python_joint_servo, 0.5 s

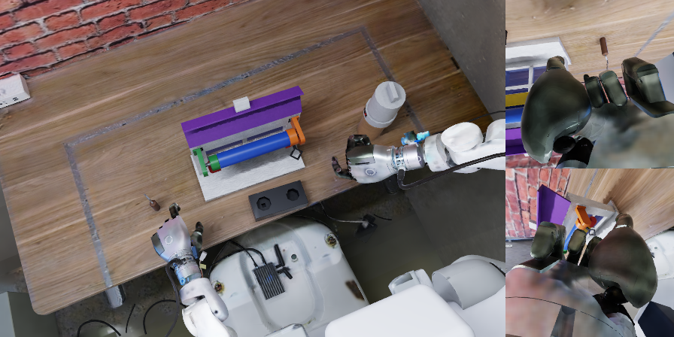R joints -93 -69 54 -141 -67 61 -8, 358 -207 279, 47 -3 -88, -6 -100 0, 59, tips 37 -127 244, 38 -199 244, 32 -140 150, 53 -143 142, 67 -149 120. L joints 101 45 10 -153 52 54 -7, 387 227 145, 44 -33 -84, 82 52 23, 54, tips -12 135 241, -11 201 239, 4 149 142, 22 153 132, 41 163 118. Camera 101 162 1357, 28 -12 -95, -39 -92 0
right.servo_j([-1.631, -1.210, 0.951, -2.463, -1.162, 1.063, -0.140])
right.gripper.move(0.059)
right.move_thumb(0.037, -0.127, 0.244)
right.move_index(0.038, -0.199, 0.244)
right.move_middle(0.032, -0.140, 0.150)
right.move_ring(0.053, -0.143, 0.142)
right.move_little(0.067, -0.149, 0.120)
left.servo_j([1.762, 0.780, 0.167, -2.674, 0.909, 0.947, -0.122])
left.gripper.move(0.054)
left.move_thumb(-0.012, 0.135, 0.241)
left.move_index(-0.011, 0.201, 0.239)
left.move_middle(0.004, 0.149, 0.142)
left.move_ring(0.022, 0.153, 0.132)
left.move_little(0.041, 0.163, 0.118)

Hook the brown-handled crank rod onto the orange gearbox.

right.gripper.move(0.062)
right.move_thumb(0.037, -0.127, 0.243)
right.move_index(0.039, -0.198, 0.244)
left.servo_j([1.762, 0.581, -0.042, -2.467, 0.587, 0.703, 0.036])
left.gripper.move(0.053)
